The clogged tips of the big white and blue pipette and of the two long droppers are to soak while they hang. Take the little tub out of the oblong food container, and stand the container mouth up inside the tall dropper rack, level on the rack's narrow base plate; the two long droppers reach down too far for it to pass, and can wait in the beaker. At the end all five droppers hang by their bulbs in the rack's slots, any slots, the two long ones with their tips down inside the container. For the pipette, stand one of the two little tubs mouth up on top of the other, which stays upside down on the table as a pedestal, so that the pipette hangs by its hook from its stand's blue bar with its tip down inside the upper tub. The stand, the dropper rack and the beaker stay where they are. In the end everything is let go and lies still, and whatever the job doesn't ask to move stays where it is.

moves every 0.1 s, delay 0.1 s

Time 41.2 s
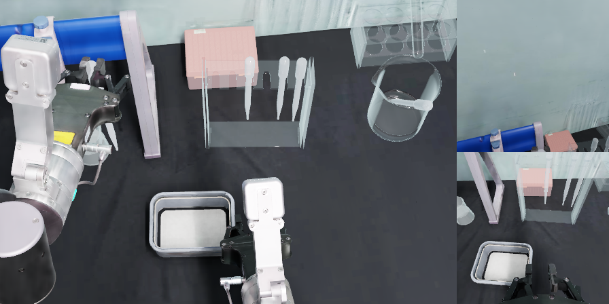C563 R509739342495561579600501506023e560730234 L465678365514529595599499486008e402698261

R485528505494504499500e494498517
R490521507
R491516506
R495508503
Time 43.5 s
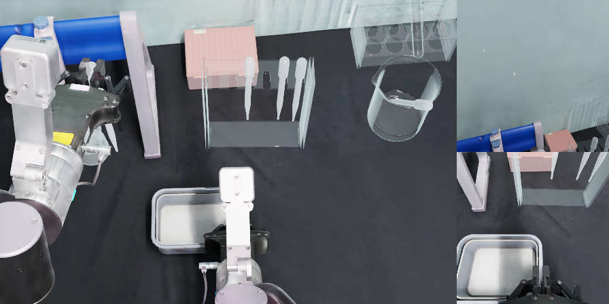C563 R505755351498566575600500503005e561728246 L465678365514529595599499486008e401698261

R533496525501502500496e522495516
R540498530e527493519
R540499529
R536499525500502499496
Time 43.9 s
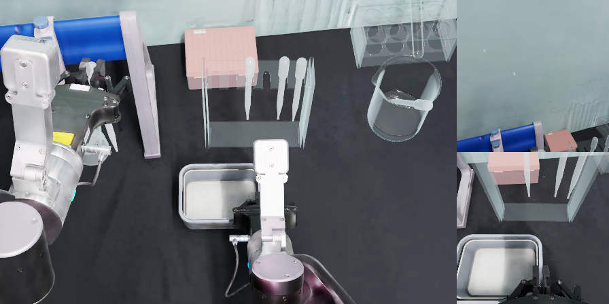C563 R518755362499565576600501501005e567727251 L465678365514529595599499486008e401698261

R525500518
R519500513
R509500506
R504500503
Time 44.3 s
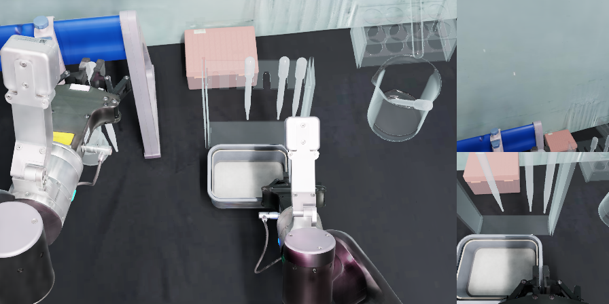C563 R526755367500566576600500500005e571725254 L465678365514529595599499486008e401698261

hold
hold
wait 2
R500501508
R501502517
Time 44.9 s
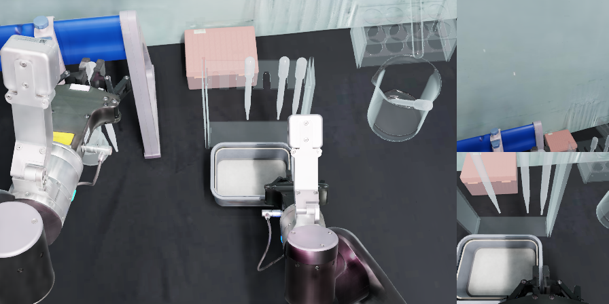C563 R526755368500566575600500500005e571724256 L465678365514529595599499486008e401698261

R501501522
R501500523
R501500521
R501499520
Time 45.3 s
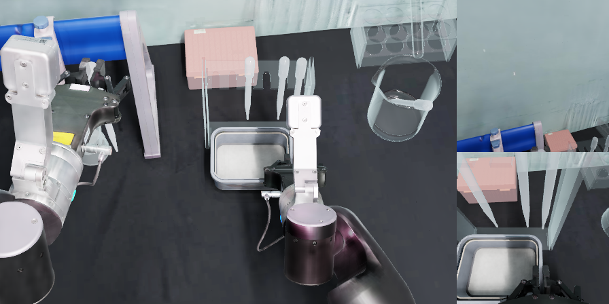C563 R526756377500566575600500500005e570722262 L465678365514529595599499486008e401698261

R501499519
R501499519
R501499518
R501499517
